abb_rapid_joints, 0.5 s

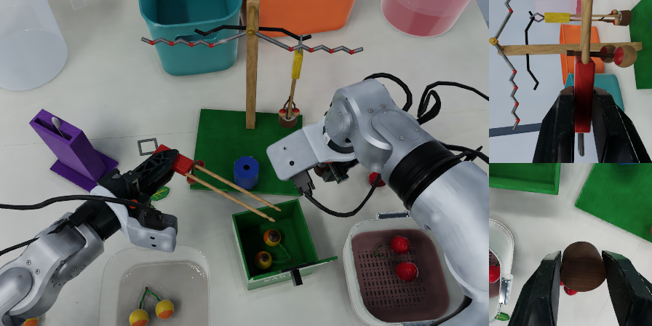R joints -117 -60 113 19 32 7 70, 344 -167 134, 10 6 -99, 95 30 12, 31. L joints -45 64 -41 -25 19 7 -11, 343 39 191, 69 -70 -17, -13 11 -98, 12. Camera 80 -32 682, 45 -4 -89, -9 -100 0
T_ROB_R: MoveAbsJ [-117.2,-60.2,113.3,19.0,31.8,6.5,70.1], vmax, fine, tool0;
T_ROB_R: g_MoveTo 31.5;
T_ROB_L: MoveAbsJ [-45.4,64.2,-40.6,-25.1,19.3,6.7,-10.8], vmax, fine, tool0;
T_ROB_L: g_MoveTo 11.6;

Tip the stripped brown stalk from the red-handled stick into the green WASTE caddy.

T_ROB_R: MoveAbsJ [-105.9,-50.4,114.2,43.0,34.4,4.8,74.0], vmax, fine, tool0;
T_ROB_R: g_MoveTo 12.3;
T_ROB_L: MoveAbsJ [-50.7,63.3,-45.6,-28.0,33.4,11.2,-15.0], vmax, fine, tool0;
T_ROB_L: g_MoveTo 0.0;
